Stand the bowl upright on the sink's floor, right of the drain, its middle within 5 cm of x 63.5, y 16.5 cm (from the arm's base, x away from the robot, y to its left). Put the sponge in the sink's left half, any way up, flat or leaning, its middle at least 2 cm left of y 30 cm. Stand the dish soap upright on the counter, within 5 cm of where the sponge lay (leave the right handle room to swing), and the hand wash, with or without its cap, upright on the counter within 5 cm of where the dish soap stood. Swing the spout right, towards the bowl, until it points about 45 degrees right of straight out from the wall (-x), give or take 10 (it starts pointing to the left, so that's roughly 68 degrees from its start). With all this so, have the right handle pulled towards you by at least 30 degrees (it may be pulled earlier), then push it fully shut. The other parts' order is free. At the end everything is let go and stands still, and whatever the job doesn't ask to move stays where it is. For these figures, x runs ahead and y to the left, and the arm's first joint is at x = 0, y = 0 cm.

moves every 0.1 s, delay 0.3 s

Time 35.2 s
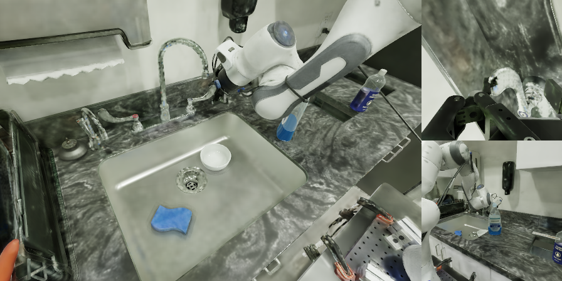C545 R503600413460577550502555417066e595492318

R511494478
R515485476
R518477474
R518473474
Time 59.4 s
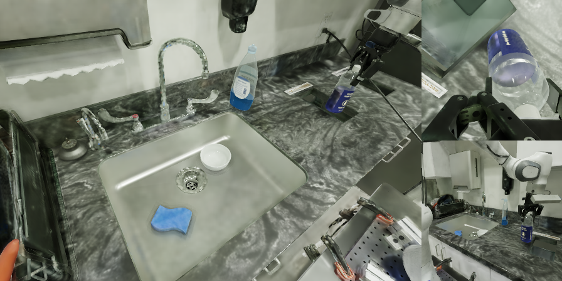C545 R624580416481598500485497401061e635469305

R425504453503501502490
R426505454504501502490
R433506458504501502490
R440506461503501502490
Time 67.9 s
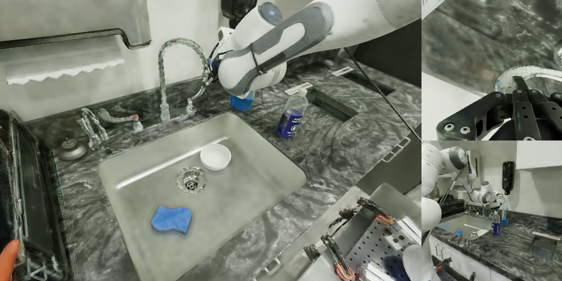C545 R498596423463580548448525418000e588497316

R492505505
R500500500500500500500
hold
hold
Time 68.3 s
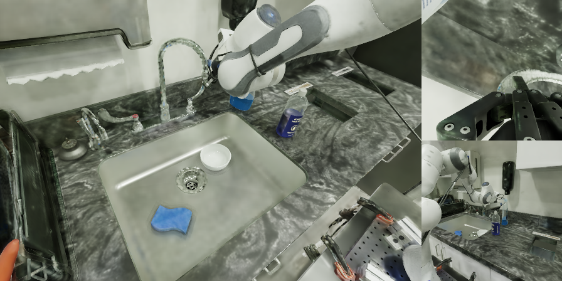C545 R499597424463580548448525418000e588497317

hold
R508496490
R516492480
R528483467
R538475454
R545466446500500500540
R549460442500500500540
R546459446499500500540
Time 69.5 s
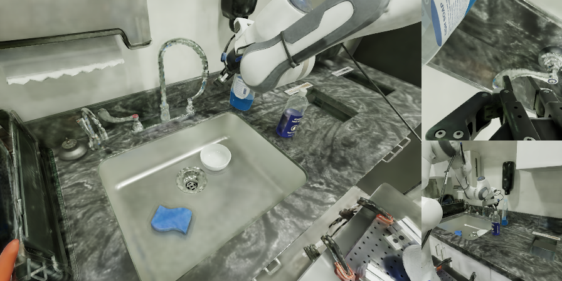C545 R510585412464580548449526418027e597483307

R512503484498501500538
R510503487499500500529
R508501488499500500520
R506499490500500501510
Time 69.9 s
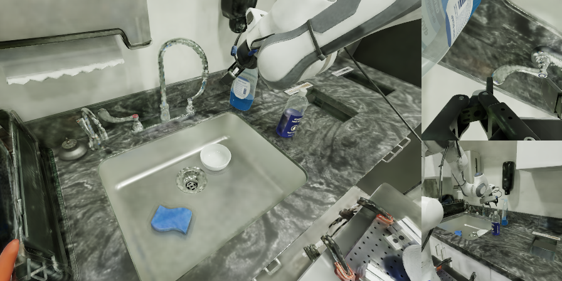C545 R515580407463580548448526418068e603477301

R504497493
R502496496
R501497499
hold
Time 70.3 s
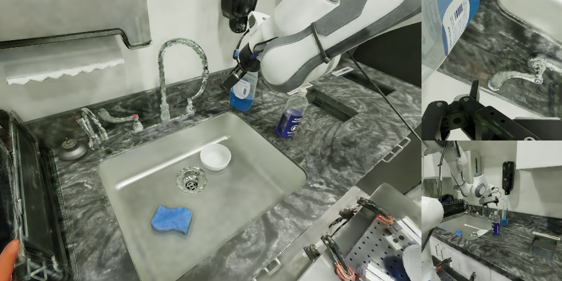C545 R516581405464580547448525418088e604477300

R499500502
R499501502
R499501502
R499501502
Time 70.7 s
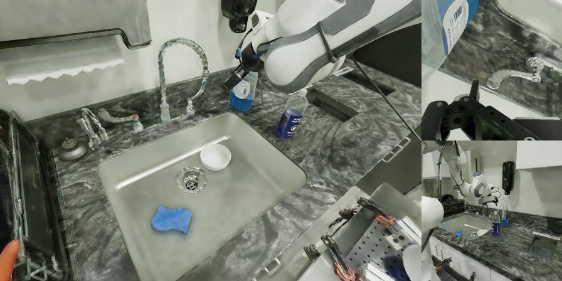C545 R517580403463580548448525418088e605476299

R499501502
R499501502
R499501502
R499501502
R499501502
R499501502
R499501502
R499501502
R499501502
R498501502
R498500502
R498500502
R499499502
hold
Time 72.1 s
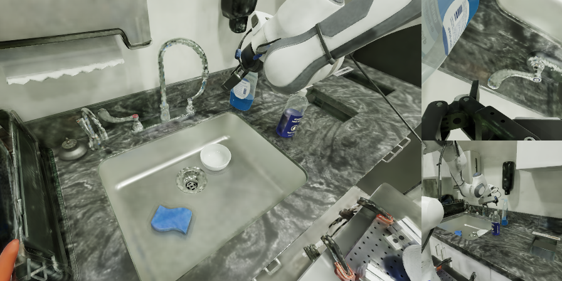C545 R517580404463580548448525418088e605476300

done
